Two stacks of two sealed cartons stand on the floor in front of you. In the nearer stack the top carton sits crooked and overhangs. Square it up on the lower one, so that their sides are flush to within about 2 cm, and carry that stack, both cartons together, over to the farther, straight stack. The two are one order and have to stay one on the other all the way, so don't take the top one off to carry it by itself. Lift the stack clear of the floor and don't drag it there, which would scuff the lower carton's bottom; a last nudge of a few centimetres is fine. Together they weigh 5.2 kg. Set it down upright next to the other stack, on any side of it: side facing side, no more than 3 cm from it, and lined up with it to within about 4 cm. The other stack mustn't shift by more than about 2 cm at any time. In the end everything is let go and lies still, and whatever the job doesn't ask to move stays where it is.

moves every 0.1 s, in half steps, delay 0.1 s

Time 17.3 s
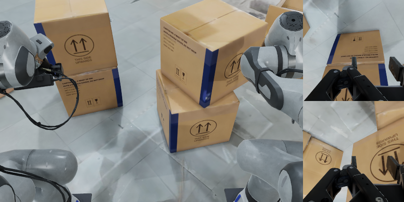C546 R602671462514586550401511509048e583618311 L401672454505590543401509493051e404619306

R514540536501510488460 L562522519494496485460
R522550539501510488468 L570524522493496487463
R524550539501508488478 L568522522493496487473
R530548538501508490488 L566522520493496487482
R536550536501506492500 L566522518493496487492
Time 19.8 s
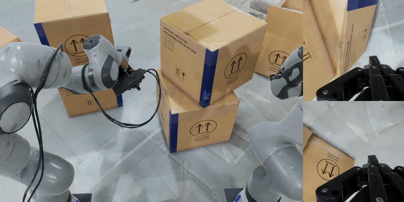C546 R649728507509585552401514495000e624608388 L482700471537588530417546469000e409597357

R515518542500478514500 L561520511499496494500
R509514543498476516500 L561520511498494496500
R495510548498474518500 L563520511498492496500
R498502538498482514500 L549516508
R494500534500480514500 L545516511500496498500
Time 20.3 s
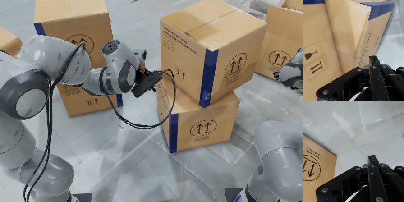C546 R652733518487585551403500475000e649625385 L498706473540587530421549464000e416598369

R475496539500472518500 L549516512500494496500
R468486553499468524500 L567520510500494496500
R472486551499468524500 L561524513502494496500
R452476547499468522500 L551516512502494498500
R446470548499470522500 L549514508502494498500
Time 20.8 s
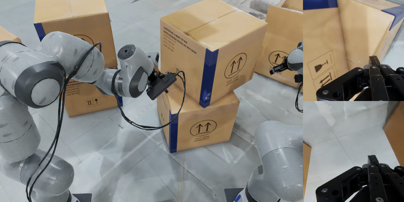C546 R645731528461580545413485452000e661643387 L511710475540585533424551460000e421600379

R471482529499482512500 L532508506
R469484525501484512500 L525508509500496500500
R457476527500478514500 L527508507500496500500
R456476529500480516500 L532510504
R460476534498482514500 L527512507502496498500
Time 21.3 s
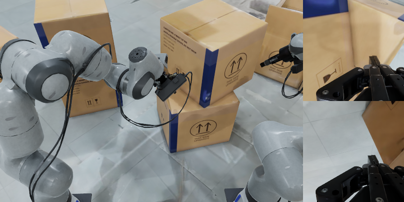C546 R634725536443574536427474437000e662652395 L520713476540585535425552458000e425602385

R450470529500480514500 L523508509502494498500
R453470527500480514500 L528506503
R459474527501484512500 L526508505
R459478521501486512500 L515506506502498500500
R466476516501486512500 L516506504
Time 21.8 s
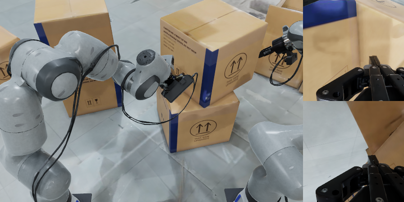C546 R623718543430567526441466427000e658658407 L526715478539584537427553457000e429605388

R474482515501490508500 L514504502502498500500
R481488512499492506500 L510504503
R481490508500494504500 L507502505
R483490506500494504500 L508502501500498500500
R485490506502494504500 L506502501
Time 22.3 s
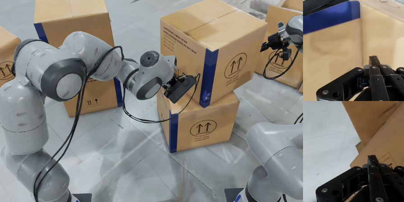C546 R616714546425562520449463422000e655661413 L528715478539584538428553456000e431606389

R487492507502494504500 L506502501
R489492507500496504500 L506502503
R487492507500496504500 L506504503
R489494505 L506504501
R496496502 L504500500
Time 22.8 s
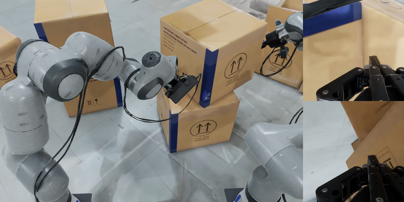C546 R613713547422560518453462420000e653662416 L529716478539584538428553456000e432606390

R498500500
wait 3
R478498499 L504500517
R460498499 L508500531
R448498500 L511500542500498500500
R452498498 L512500538
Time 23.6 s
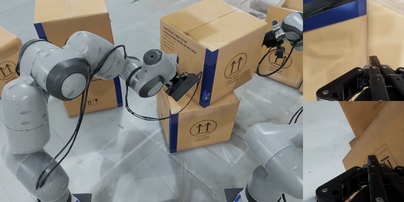C546 R608712547422560517454462420000e653661416 L530715482538584539428553455000e433607391

R467498492 L515498526
R478500485 L518498520
R488500484 L521500510
R487498486 L519500510
R483498490500498502500 L515496510500500498500
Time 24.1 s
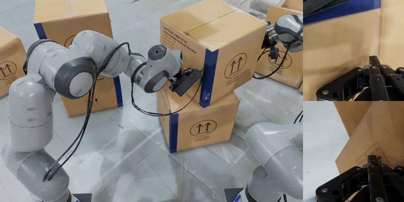C546 R601712545422560517453462420000e654659414 L534715488538584539428553455000e436610395

R479496488498496502500 L513490510502500496500
R468488484497494506500 L522476515505502493500
R454480481497492508500 L532464522507502491500
R453480468497496508500 L520464518507506491500
R451482456497502506500 L506464515507512493500
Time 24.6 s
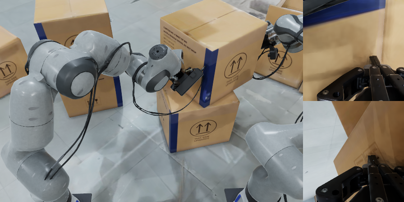C546 R600712544421559517454462420000e654658412 L535715489539584539428554456000e436610396

R447484439497508506500 L493466509507516493500
R444486429495510506500 L488468503505518493500
R440486425495512506500 L490468501505520493500
R438486424498514504500 L486468502505522493500
R435488420498516504500 L484470502505522493500
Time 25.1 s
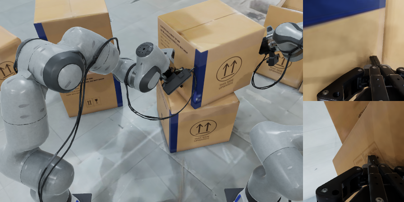C546 R597711535424559527444462426000e660652400 L526715489544583534423554466000e427608398

R433488418497516506500 L486470498503522492500
R431486420497514506500 L490470499503522494500
R428486425498514504500 L490470501503522494500
R430486429498514504500 L496470500503520492500
R429486431497512506500 L498472498503520492500
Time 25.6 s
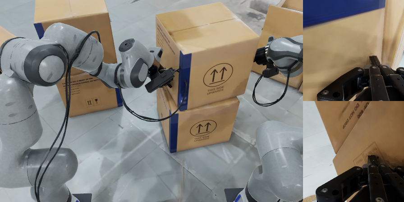C546 R593711521430559541431462438000e662642384 L514714489549584525418554481000e416606399

R432486442499510506500 L508472499503516492500
R433486450500508504500 L512474499503514492500
R441484467 L526474499503508492500
R448484478497496506500 L536472498503504492500
R465492490498494504500 L531482495500500496500
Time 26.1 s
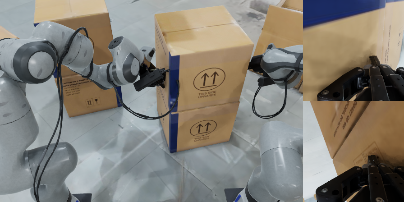C546 R589711512435559549425462446000e660636376 L507715488551583520416554490000e410606399

R479500492498496502500 L519496490498500498500
R498502496498500500500 L499500490
R520500502498502498500 L481502492498500500500
R535522510492502497500 L464520496
R547542515484500496500 L451538502502500502500
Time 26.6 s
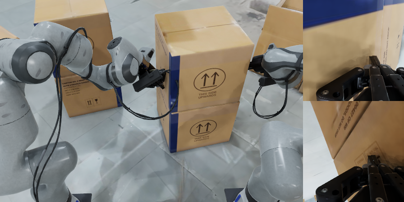C546 R592712512436560548424462447000e660636376 L505716487551584519416554489000e409606400

R526564517478498495500 L469556510
R506568521476500495500 L486564517504500498500
R498574520477500493500 L495566524
R502552514483500494500 L496546520504500500500
R505548511484500496500 L498540518
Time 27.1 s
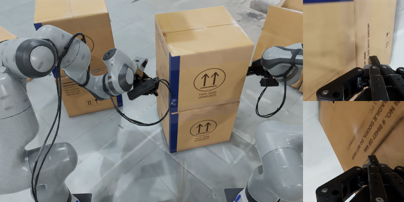C546 R596727516438570536423456454000e656635387 L499730490551584520416554490000e406611408

R503552506482502496500 L500542516504500500500
R499564510478500495500 L500556520
R496562518478500495500 L497560524504500500500
R496564516476500495500 L501560526
R497568512477500493500 L505558525504500500500
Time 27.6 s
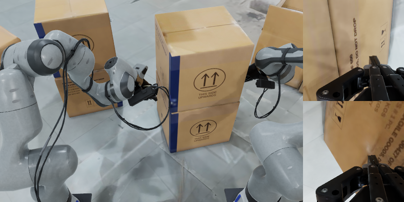C546 R595742518440577523422450462000e652637400 L498743495550584522416553491000e408619418

R495562509479500494500 L505556525
R495548511484500496500 L501546522504498500500
R501526506492500497500 L501520512
R502522504492500499500 L505514507
R500524502490500497500 L503518508
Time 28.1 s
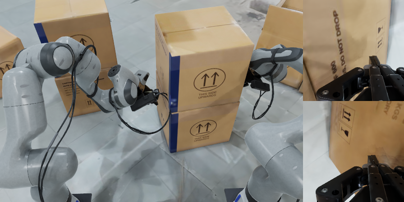C546 R594754519443581512420448469000e647641411 L499754499550583524415553492000e411628426

R495528506490500497500 L501524512
R495522507494500497500 L505520511
R500516502494500497500 L503512508504500500500
R504514502494500497500 L503512508
R500516504494500497500 L501514506
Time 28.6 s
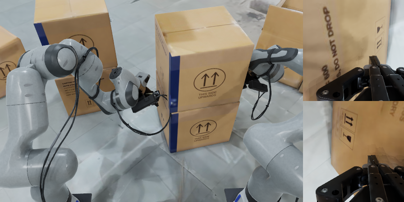C546 R593759520444582507420447473000e645643415 L499759501550583524415553492000e412632428

R498518504494500499500 L503514508
R500516502 L501510508
R502508502 L502504504
hold
hold
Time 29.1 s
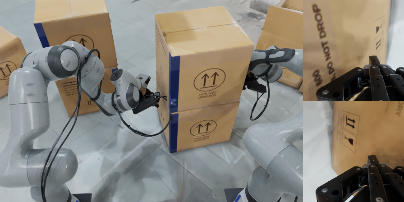C546 R592762520444583504420446474000e644645417 L500762502549583525415553492000e413634430

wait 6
R494500497 L510500501
R487500494 L520502502
R483500494 L524502505
R482500496 L521504506
R478498495 L519500506500502498500
R469498492498500504500 L522496503
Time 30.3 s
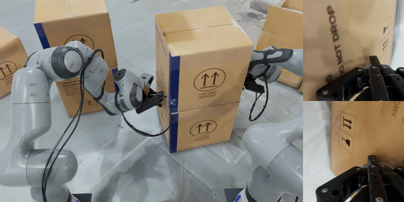C546 R590762519445583504419447474000e643644418 L504761502550583525415553493000e416634430

R453496489497498506500 L536488504501502494500
R437492487495496509500 L550478504503502492500
R429484488495494509500 L557466509503502492500
R421474489495494511500 L565454514505502491500
R423462491497496510500 L565442516505502491500
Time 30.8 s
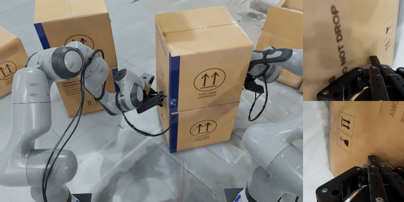C546 R589762519444583503420447474000e643643418 L505761503551583525416554493000e415634430

R423452491497498510500 L565430516507502491500
R425438491497498510500 L565418512507502491500
R425430491497498510500 L566412508505502493500
R417434488497498510500 L558416505503502492500
R409440487497498510500 L550422506505502493500
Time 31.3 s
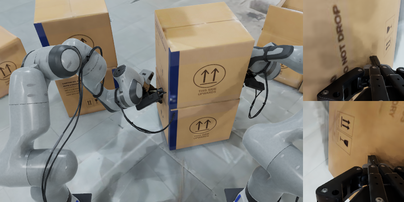C546 R589756519444583503420446474000e642641417 L504755504551582526416554493000e414631428

R393452486497496510500 L534438502505502491500
R377462482497496508500 L520450500505502491500
R359468480497498508500 L500456500505502493500
R351468481499498508500 L492454501505500493500
R347464478499496510500 L491452495505502493500
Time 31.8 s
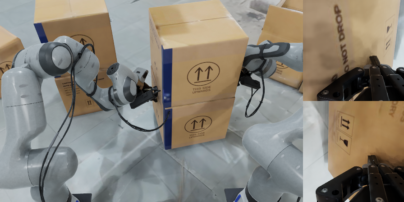C546 R581753518444583503420446474000e639638417 L497752502551582525416554493000e408628426

R343462478499496508500 L487454494505502493500
R367464481499498508500 L508456501505502493500
R367464481499498508500 L508456501505502493500
R365464480499496508500 L508454497505502493500
R372464479497496508500e472492515 L514456498505502493500
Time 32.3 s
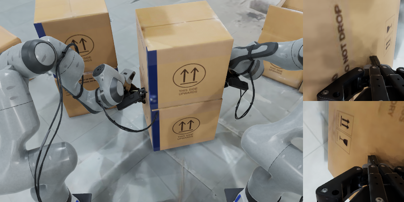C546 R566753516444583503420446473000e634635420 L482752500550582526416554493000e396625423

R357464480499498508500e466492518 L498458502505500493500
R355464479499498508500 L496458502505500493500
R367464481499496508500 L514458502505502493500
R361462480499496508500 L504460500505502493500
R357464480499496508500 L500460502505502493500
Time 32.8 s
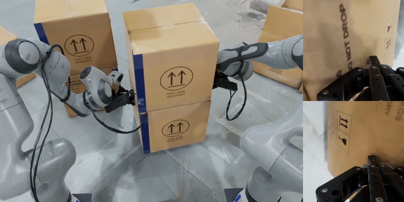C546 R552752515444583502420447472000e629635423 L468752497550583526416554491000e386623419

R370464479499496510500 L514460502505502493500
R360464478499498508500 L502464502505502493500
R358462478499496508500 L500462502505502493500
R372462479499496508500 L512460501503502492500
R362462478499498508500 L504462502503502492500
